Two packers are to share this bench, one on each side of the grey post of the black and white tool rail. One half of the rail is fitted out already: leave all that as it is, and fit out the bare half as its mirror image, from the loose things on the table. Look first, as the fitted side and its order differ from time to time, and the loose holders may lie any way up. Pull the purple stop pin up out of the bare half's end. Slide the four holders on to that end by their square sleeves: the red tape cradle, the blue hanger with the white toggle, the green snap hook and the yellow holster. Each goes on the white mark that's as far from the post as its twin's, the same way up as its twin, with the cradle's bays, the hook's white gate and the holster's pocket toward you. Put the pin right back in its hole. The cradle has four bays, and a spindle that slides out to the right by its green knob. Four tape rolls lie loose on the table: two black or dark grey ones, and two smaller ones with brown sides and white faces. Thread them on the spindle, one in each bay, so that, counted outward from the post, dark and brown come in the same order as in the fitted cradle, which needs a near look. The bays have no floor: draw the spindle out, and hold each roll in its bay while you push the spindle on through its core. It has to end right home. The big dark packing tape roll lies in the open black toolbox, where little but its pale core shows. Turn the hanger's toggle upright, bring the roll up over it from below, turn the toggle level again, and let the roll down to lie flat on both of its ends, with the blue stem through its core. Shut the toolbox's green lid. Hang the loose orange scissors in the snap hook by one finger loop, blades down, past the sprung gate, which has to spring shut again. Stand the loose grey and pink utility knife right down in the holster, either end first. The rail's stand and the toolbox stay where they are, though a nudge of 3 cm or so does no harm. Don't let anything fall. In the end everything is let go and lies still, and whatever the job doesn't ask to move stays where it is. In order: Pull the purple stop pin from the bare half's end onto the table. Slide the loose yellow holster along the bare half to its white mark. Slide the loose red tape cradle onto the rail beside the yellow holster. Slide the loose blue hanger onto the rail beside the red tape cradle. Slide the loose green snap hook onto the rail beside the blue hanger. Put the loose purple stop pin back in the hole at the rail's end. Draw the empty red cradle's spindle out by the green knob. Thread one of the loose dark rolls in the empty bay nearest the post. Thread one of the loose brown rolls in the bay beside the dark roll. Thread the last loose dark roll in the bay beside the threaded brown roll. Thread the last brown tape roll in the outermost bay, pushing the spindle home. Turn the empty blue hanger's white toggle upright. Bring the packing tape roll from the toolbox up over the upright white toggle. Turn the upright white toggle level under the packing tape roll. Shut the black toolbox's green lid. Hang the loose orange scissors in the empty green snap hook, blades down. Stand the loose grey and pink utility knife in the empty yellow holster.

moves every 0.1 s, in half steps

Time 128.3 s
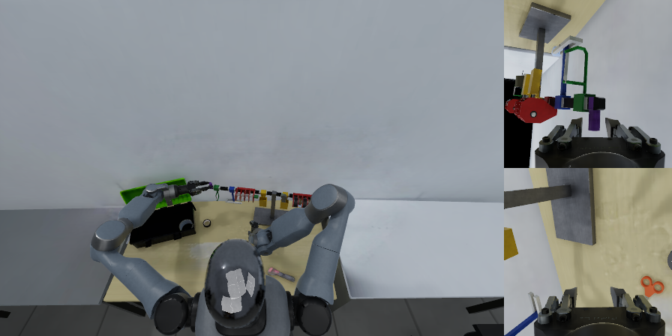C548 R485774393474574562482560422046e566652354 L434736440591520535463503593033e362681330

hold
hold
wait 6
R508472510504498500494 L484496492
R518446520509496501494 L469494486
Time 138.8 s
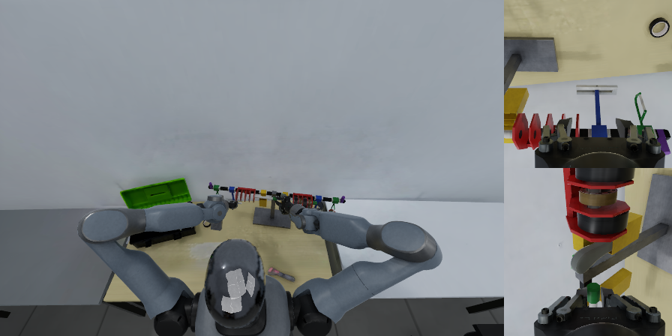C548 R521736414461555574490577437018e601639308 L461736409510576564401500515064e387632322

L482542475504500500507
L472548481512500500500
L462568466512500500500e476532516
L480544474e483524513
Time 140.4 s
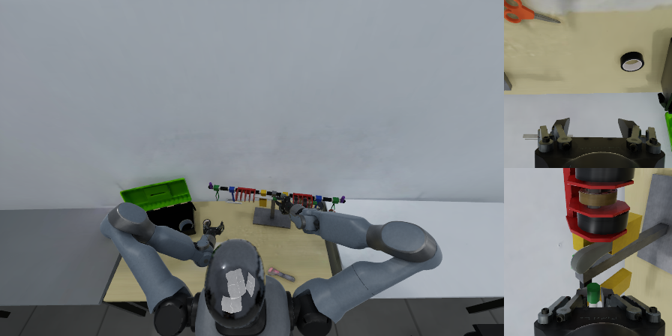C548 R521736414461555574490577437018e601639308 L437773401501555583400498502068e378664341

L478544498503494499500
L469552505505490499500e457596498
L460568501507486497500e448618490
L475544499504492498500
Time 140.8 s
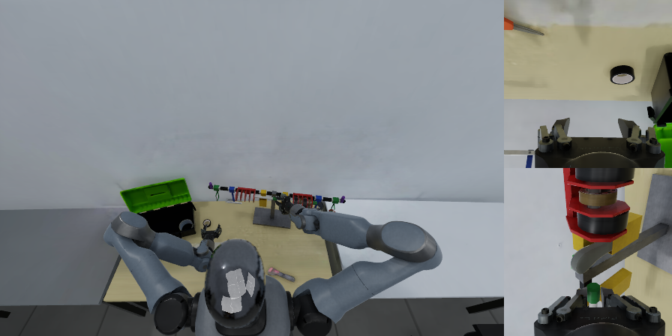C548 R521736414461555574490577437018e601639308 L432782402497551586400499496068e372678342

L476542502501490498500
L471548510505486499500e480582490
L463560508505484499500e475594483
L472544504503488499500
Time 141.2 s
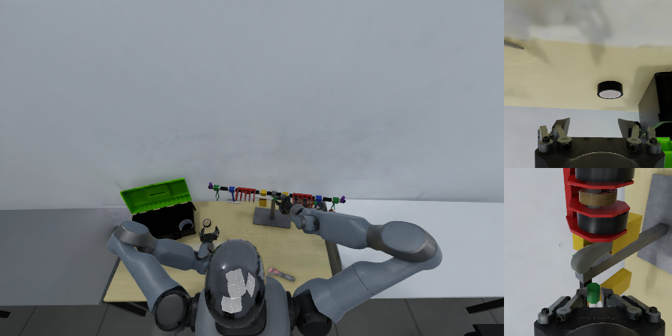C548 R521736414461555574490577437018e601639308 L425792403488549587401500487068e368694340

L480532507500490500500
L483528509503490499500e490548485
L481528508503490499500e486554477
L480530502500492500500
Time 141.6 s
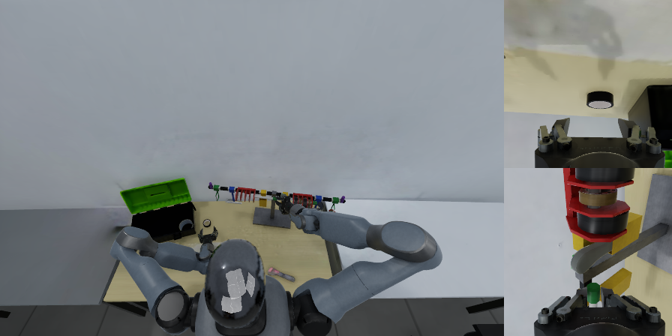C548 R521736414461555574490577437018e601639308 L421797404482548586402500480068e367702337

L490520506501494498500
L492516505e493530484
L493512503500496500500e489530479
L491514499
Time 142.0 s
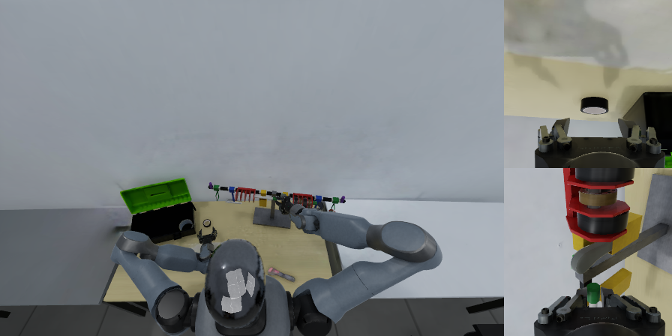C548 R521736414461555574490577437018e601639308 L419800405480548586403500476068e366707335

L496510502503498499500
L495510504503496499500
L495512501
L499506502e497512493
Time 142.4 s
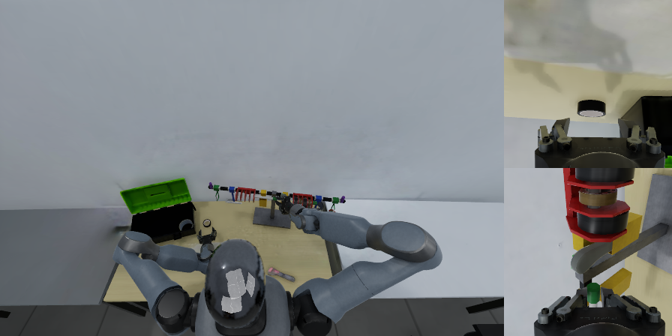C548 R521736414461555574490577437018e601639308 L417802406478547586403501474068e367709336

Le496510491
hold
hold
hold
L499510513
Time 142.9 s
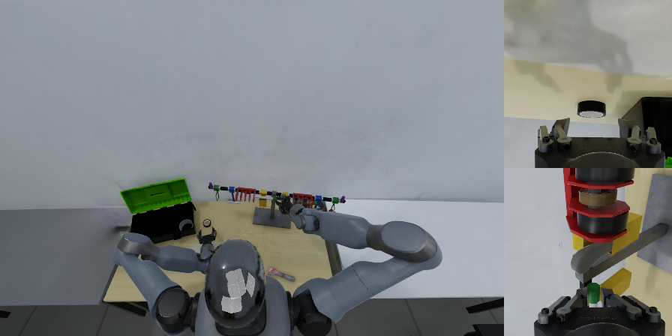C548 R521736414461555574490577437018e601639308 L417802406478547586403501474068e366710335

L496520526
L494522534
L494522534
L492518530
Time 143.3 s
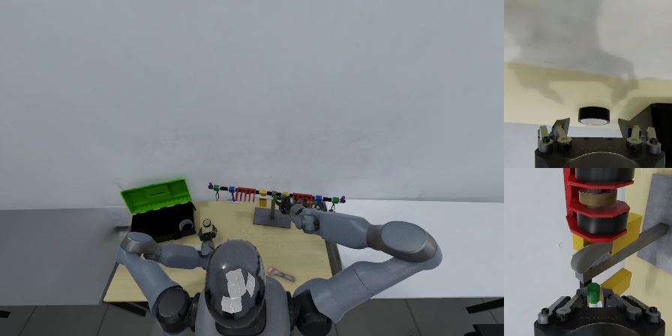C548 R521736414461555574490577437018e601639308 L417806411478547586403501475068e368711336

L492514525
L494512522
L496512523
L496508514500500500460
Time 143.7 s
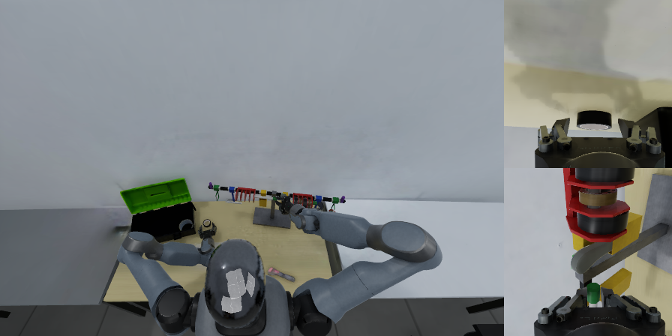C548 R521736414461555574490577437018e601639308 L415809417478547586403501475063e369712337

L498502503500500500460
L501502498500500500460
L501502498500500500460
L503502499500500500460
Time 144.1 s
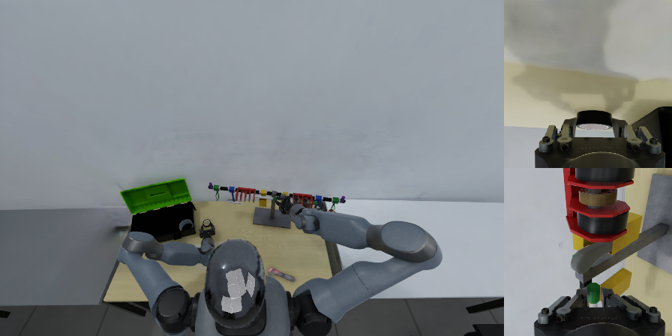C548 R521736414461555574490577437018e601639308 L415809417478546586403501475049e368712337

L503502499500500500460
L501480498
L501456498
L503442502
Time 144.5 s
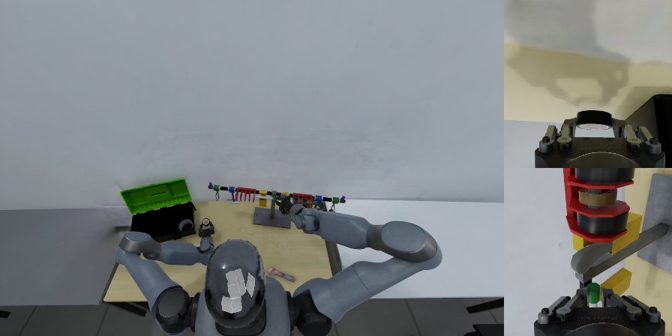C548 R521736414461555574490577437018e601639308 L414804417477547586403500474049e367709336

L506442501
L504466500
L507488500
L503498499
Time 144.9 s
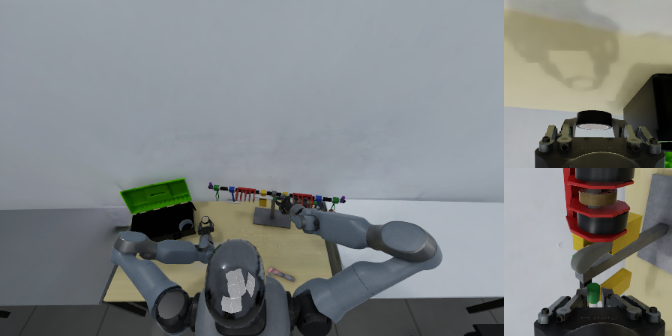C548 R521736414461555574490577437018e601639308 L415798417478546586403501474049e365705334

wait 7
L526464488493494489490
L552426475485490479490
L576400478486490473490
L574404474486490473490
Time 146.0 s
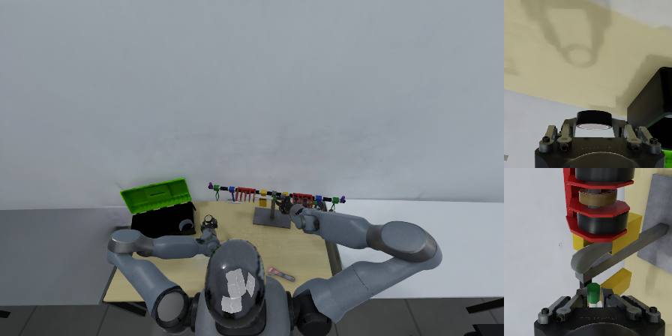C548 R521736414461555574490577437018e601639308 L424785412478559578407511465049e364700334

L573404476486490473490
L571402479484488472490
L571404482484488472490
L569404485484488472490
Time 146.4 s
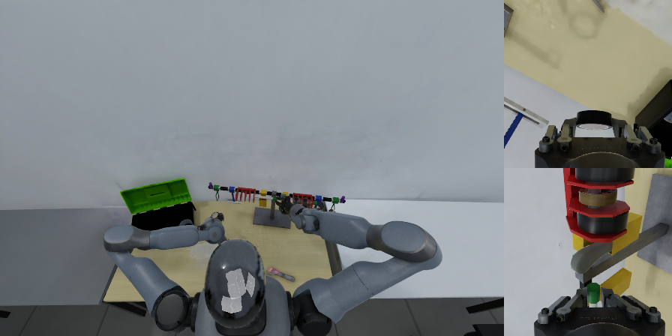C548 R521736414461555574490577437018e601639308 L439767405485574566415524454049e365692336

L567410486484486472490e522444522
L562412493484486472490e523436521
L557414499486486473490
L555420502486484473490
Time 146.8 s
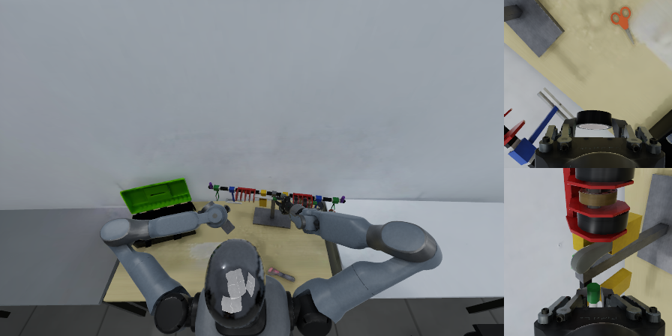C548 R521736414461555574490577437018e601639308 L452751401495584554426533442049e369683339

L554430500483484474490e521452512
L552432503482482471490e521446508
L547434512484482472490
L549440511483482474490
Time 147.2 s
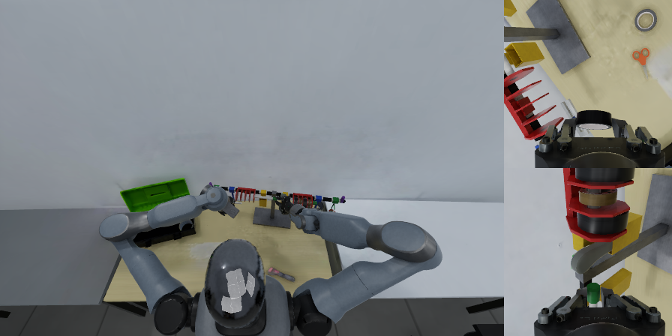C548 R521736414461555574490577437018e601639308 L464738400508591541441538429049e373676342

L548448513481482473490e518472509
L547452514482482471490e514468504
L540456524483482474490
L543464521481482473490
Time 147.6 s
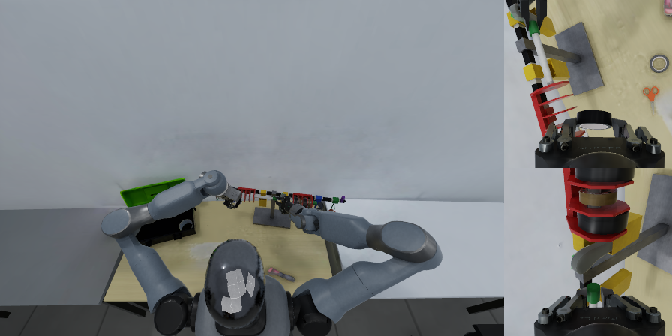C548 R521736414461555574490577437018e601639308 L475728402523593530457537418049e376672344

L543472526480482472490e512492507
L541478529480482472490e511486504
L533482538485482475490
L529492534487484478490
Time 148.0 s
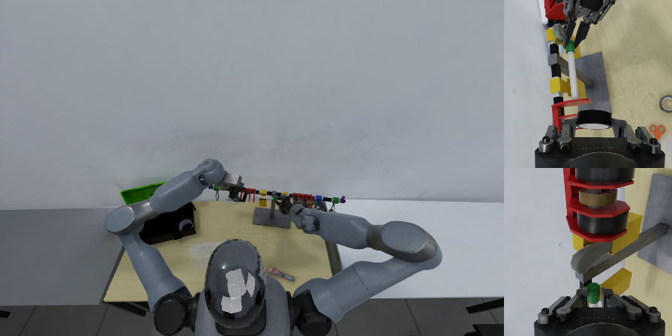C548 R521736414461555574490577437018e601639308 L484724407538590522475533409049e379672346

L523500523487488483490
L518500520489492487490e508484502
L515502521493492489490e507474497
L508502521497494493490
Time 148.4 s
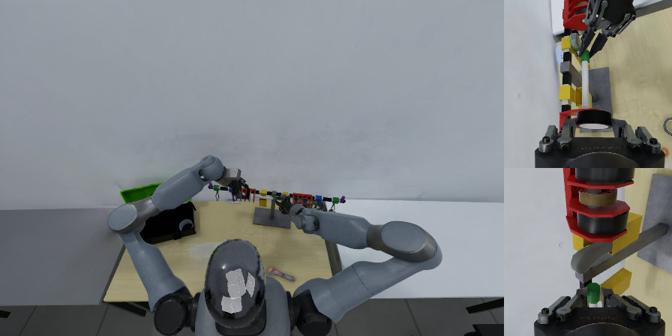C548 R521736414461555574490577437018e601639308 L488724410546587518483529406049e380671347

L508502514496496495490
L508504510494496494490
L508504510494496494490e505484499
L507504511496496495490e505476496
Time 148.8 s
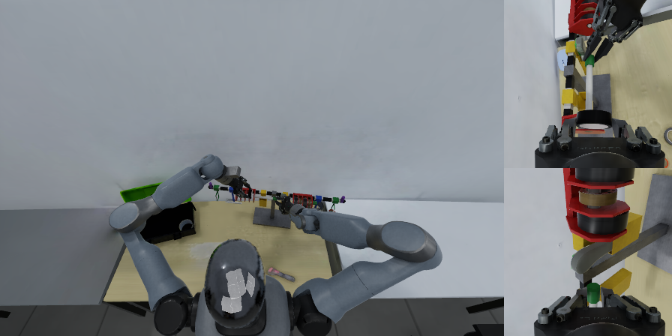C548 R521736414461555574490577437018e601639308 L490724412549585516486526404049e381671347

L505500515498496496490
L504500509
L502502504
Le500488496
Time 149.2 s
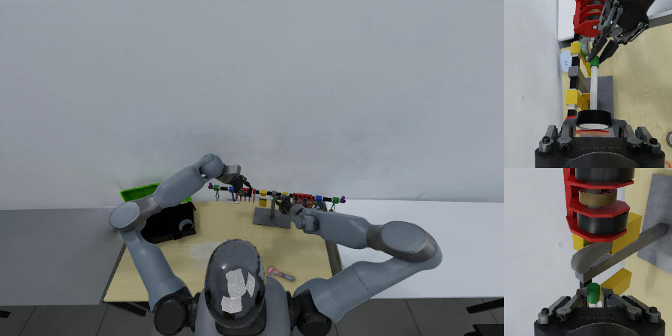C548 R521736414461555574490577437018e601639308 L491724413551585516488525404049e382669347

Le500488496
hold
hold
hold
L502504501
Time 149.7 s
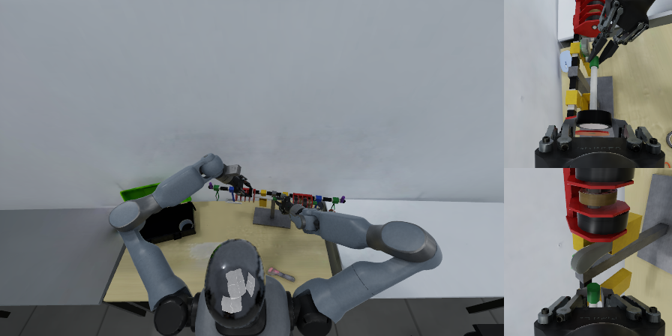C548 R521736414461555574490577437018e601639308 L491724413550585516488525404049e382668347

L503508502501498498490
L503512499
L503514495e501480491
L503516499e505472491
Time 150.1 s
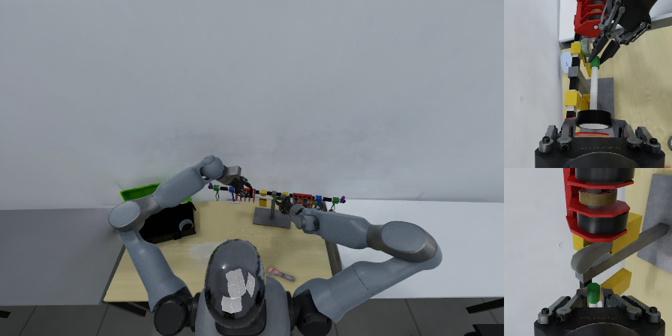C548 R521736414461555574490577437018e601639308 L492726414552584517489525404049e382667346

L498516503
L498520503
L498526503
L496536502e505488499
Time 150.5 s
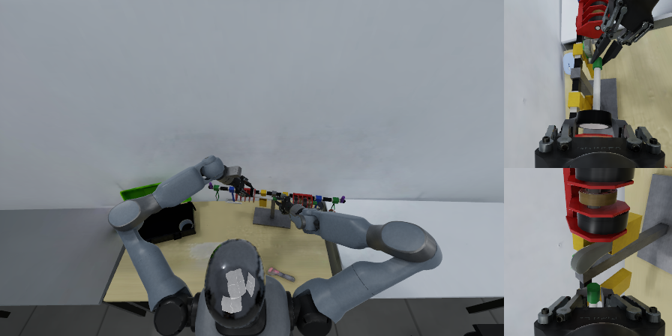C548 R521737414461555574490577437018e601639308 L492726415552583518489527404049e382665346

L496542502e508484498
L490546501499500506490
L488546500499500506490
L487550499496498507490
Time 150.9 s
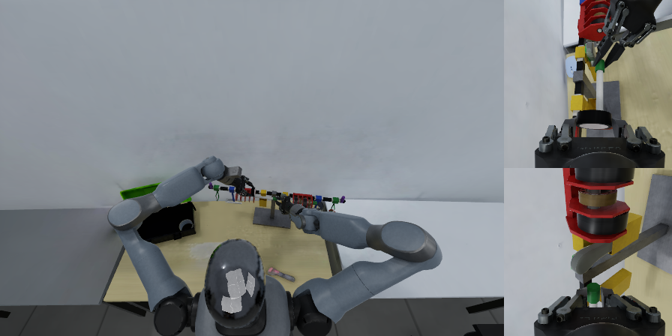C548 R521737414461555574490577437018e601639308 L494726416554582519489529405049e383662345

L487554499496498507490e510490503
L486560501494498506490e512488503
L482564499495498509490
L484568500494498510490
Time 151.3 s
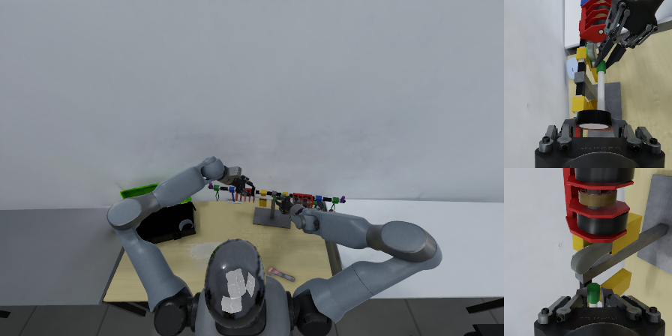C548 R521737414461555574490577437018e601639308 L494726416555581519489530405049e384660344

L484568500494498510490
L482568499495498509490
L482568499495498509490
L482568499493498508490
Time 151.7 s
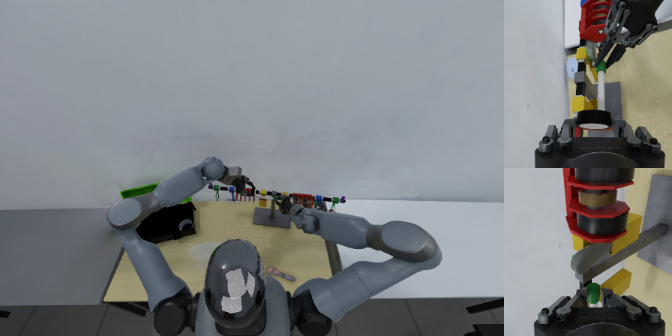C548 R521737414461555574490577437018e601639308 L494726416555581519489530405049e384659344

L482568499492498509490
L483568497492498509490e508506510
L483568497494496510490
L483568497494496510490
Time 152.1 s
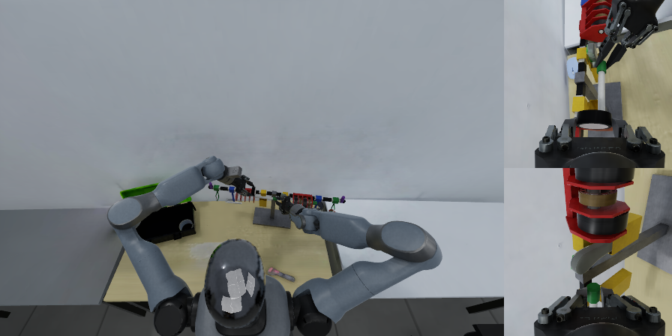C548 R521737414461555574490577437018e601639308 L495726416555582519489530405049e384658344

L483568497495498509490
L481568496493498508490
L481568496493498508490
L481568496492498509490
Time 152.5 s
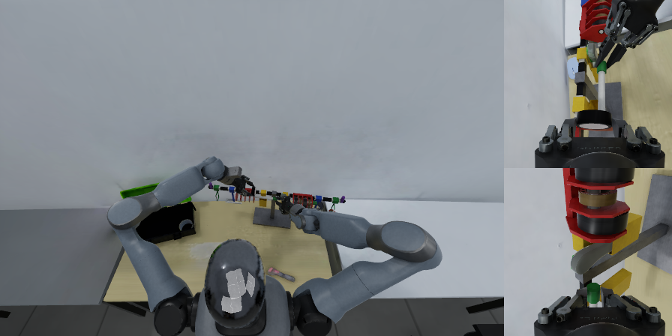C548 R521737414461555574490577437018e601639308 L495726416555581519489530405049e384658344

L481568496492498509490
L500500500500500500490
hold
L498498496
L498498496
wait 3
L494500494498500503490
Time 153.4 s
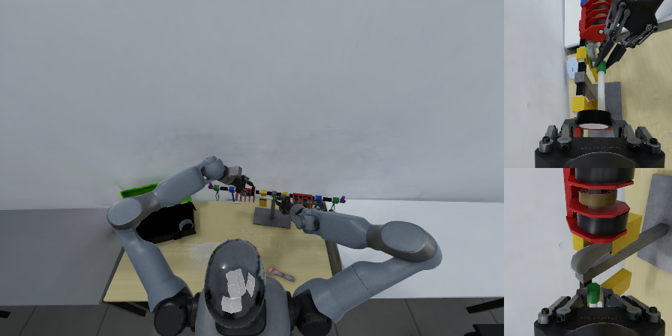C548 R521737414461555574490577437018e601639308 L494726416554582519489530405049e384658344

L492500490
L491500492498498503490
L489502491495498504490e506476490
L494500494e510474492
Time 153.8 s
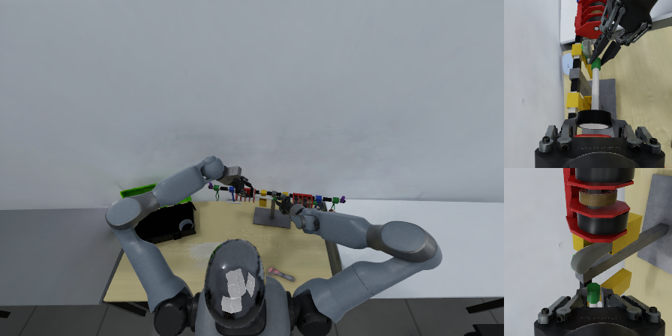C548 R521737414461555574490577437018e601639308 L492726414552584517489527404049e385655343

L493498496
L491500495498500503490
L494500494
Le508484495
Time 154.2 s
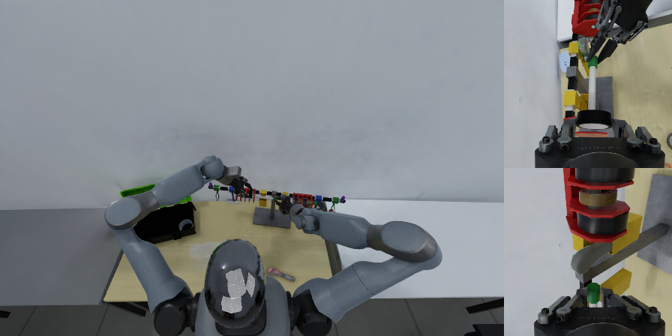C548 R521737414461555574490577437018e601639308 L491726413551585516488525404049e385653342

Le506486494
hold
hold
hold
L503502502
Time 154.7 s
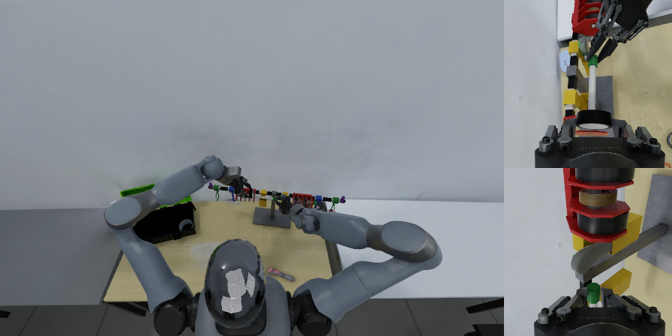C548 R521737414461555574490577437018e601639308 L491726413551585516488525404049e386652341

L502504504503498499490
L502506504
L503508499e508488498
L503506499e509486496
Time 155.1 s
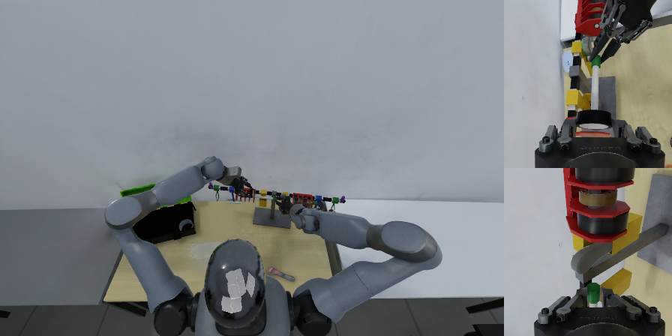C548 R521737414461555574490577437018e601639308 L492726414551584518490527404049e387651341

L501504498
L501504498
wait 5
L501506498
L503510499
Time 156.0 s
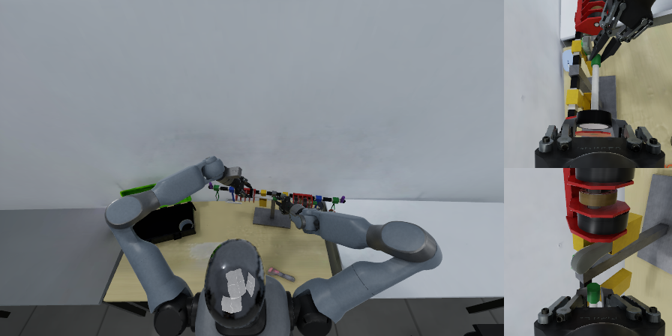C548 R521737414461555574490577437018e601639308 L492727414551584518489527404049e387650341

L502512501
L502514501
L503508499e507492500
L501504498e508490498
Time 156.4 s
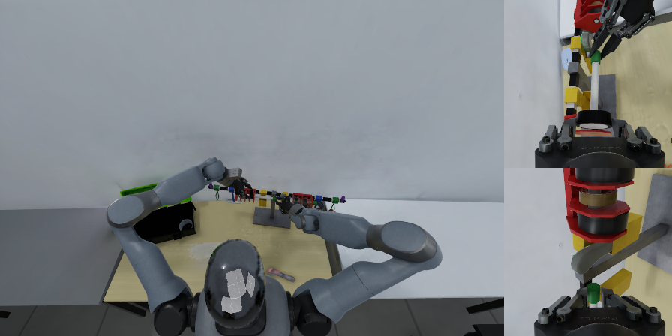C548 R521737414461555574490577437018e601639308 L492729414551584518489526404049e388650342

hold
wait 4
L502504501
L502512504
L502518504
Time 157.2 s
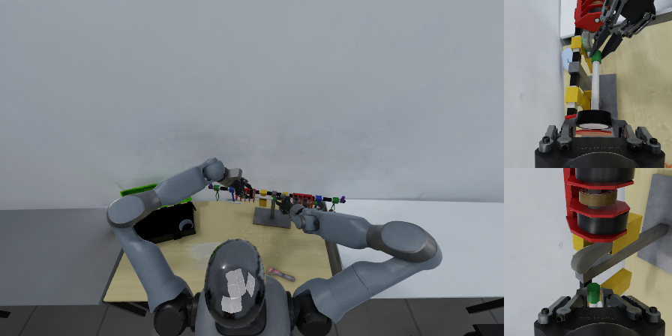C548 R521736414461555574490577437018e601639308 L492730415551584518489527404049e388650341

L502520504
L502518501
L501520503
L502522504e510496506
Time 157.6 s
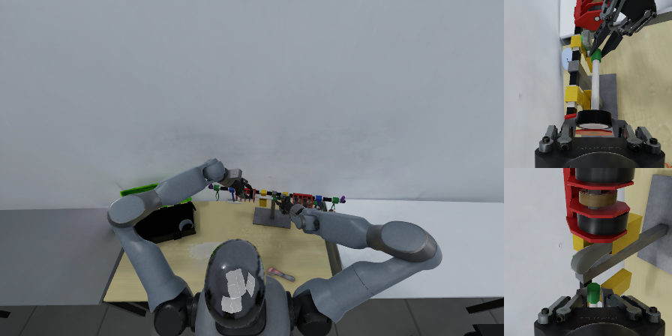C548 R522737414461555574490577437018e601639308 L492732416551584518489527404049e388650342

L502526504e512496507
L500522500
L502512501
L502510501
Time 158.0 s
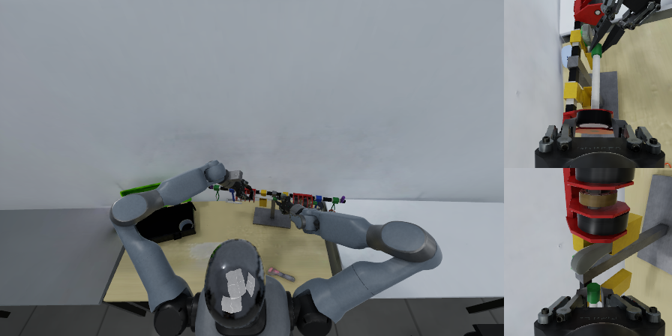C548 R522737414461555574490577437018e601639308 L492735416551584518489527404049e390650343

L501506498
L501504498
L501504498
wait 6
R491500499
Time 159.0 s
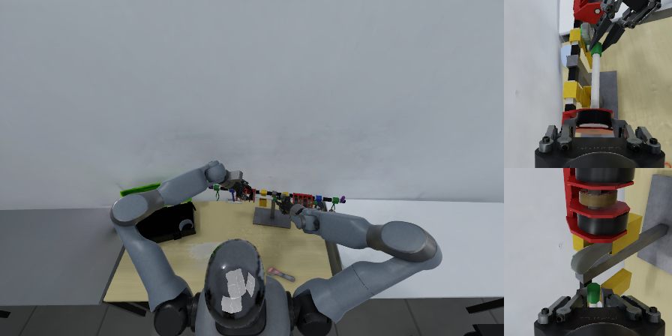C548 R522737414461555574490577437018e601639308 L492735416551584518489527404049e390650343

R486500501
R483500501
R485500502
R485500502
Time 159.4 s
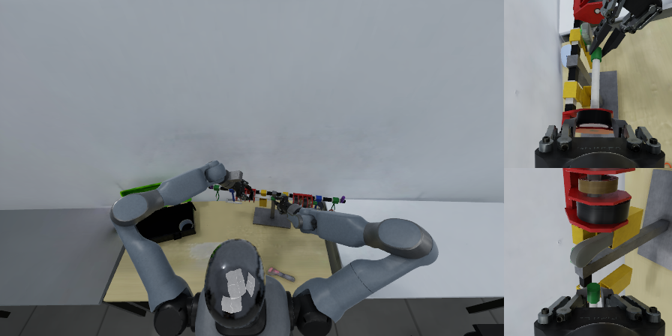C548 R518737414461555574489577437018e599638311 L492735416551584518489527404049e390650343

R485500502
R487500502
R495500501
hold
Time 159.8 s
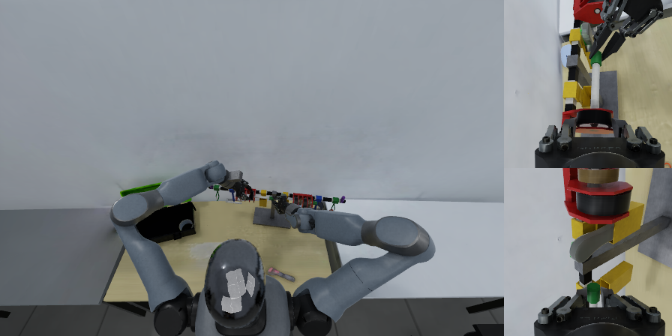C548 R517737415461555574489577437018e598638312 L492735416551584518489527404049e390650343

hold
hold
R498500499500498500523 L500500500500502500514
R498500499500498500523 L500500500500502500511
R503502502501500498518 L499500502500500500509
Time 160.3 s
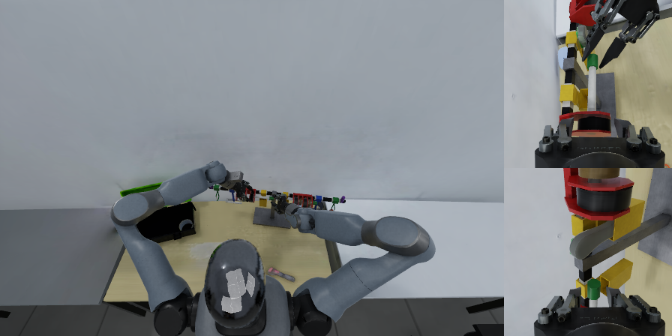C548 R516736414460555573490577437037e598638312 L493736415551584516488526404058e390650343

R506504501501502498505 L493498508
R506504501 L493498508
R506504501 L492498509
R506504501 L492498509
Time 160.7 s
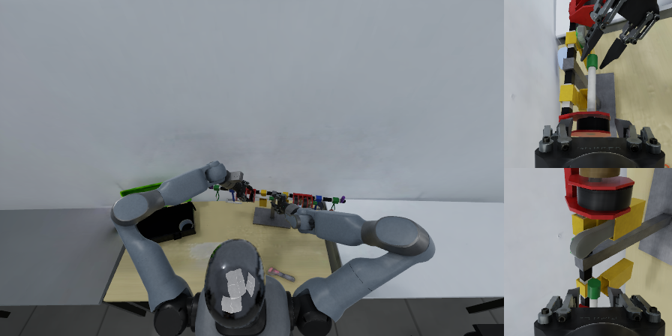C548 R516736414460554574490577438039e598638312 L493736415551584516487526404059e390650343

R515492486 L493480503
R526478469 L494462499
R528472461 L495450497
R527472463 L493452496
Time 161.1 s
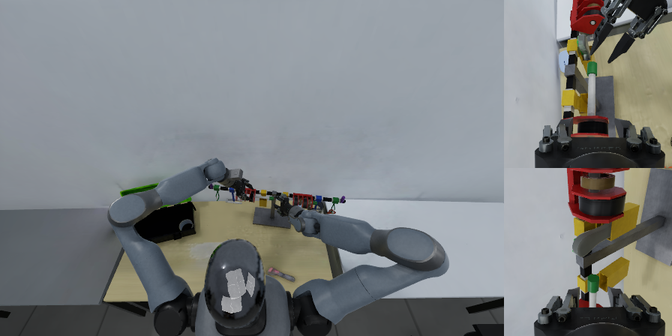C548 R519732409460554574490577437039e602637303 L493730414551584516488526404059e389648341

R510508459492502498517 L493472500
R494542455483502497517 L494488506
R486558450480500495511 L492498505e508486495
R492538470486500496500 L492498505e509484493
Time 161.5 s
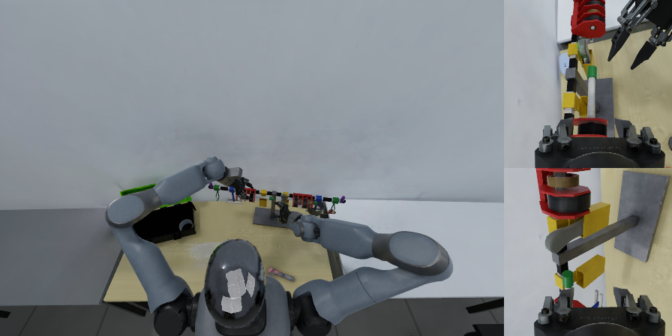C548 R517738399461562568492571430055e601636301 L493727413552584516488526404059e390646340

R493538468486500496500 L493498508
R491548460482502494500 L494498506
R486556450480500495500 L494498506
R491536469488500497500 L494496506
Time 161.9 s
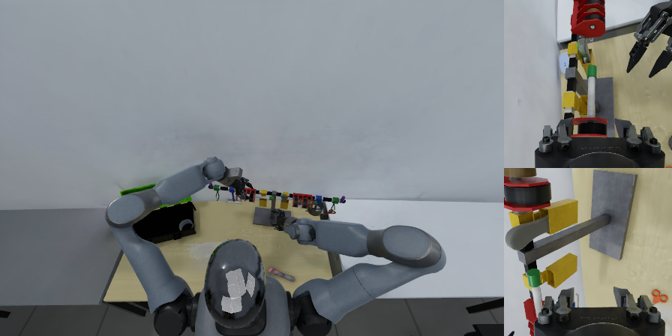C548 R514746391462570560493563422055e598635305 L493727413551584516488526404059e390645340

R492538470486500496500 L496496507
R490548459482500494500 L496496507
R488556451481500493500 L493496508
R493538468488500497500 L493496508
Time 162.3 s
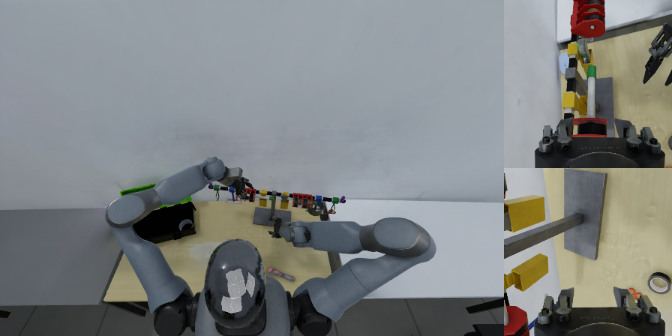C548 R511755383463577552495554416055e595634311 L493727413551584516488526404059e390645339

R494538471488500497500 L493496508e508488495
R489548461482502494500 L493496508e508488495
R486554452481500493500 L495496509
R492536470488500497500 L495496509
